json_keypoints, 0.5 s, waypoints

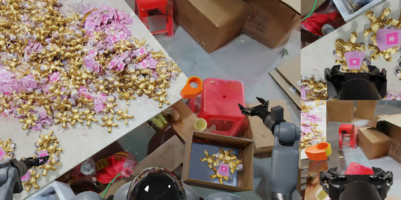R 537 -468 395, 75 28 -60, 35 -94 0, 103. L 227 585 336, 42 -3 -91, -11 99 -8, 83. Camera 35 4 1595, 38 2 -92, 3 -100 -2
{"right": {"points": [447.4, -501.9, 467.5, 515.4, -410.7, 395.0, 558.9, -525.9, 395.6]}, "left": {"points": [177.0, 588.7, 444.5, 221.5, 636.5, 331.5, 232.6, 534.4, 339.6]}}

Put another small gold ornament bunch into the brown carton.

{"left": {"points": [187.1, 589.2, 419.4, 232.4, 636.4, 306.5, 244.4, 534.8, 315.5]}}
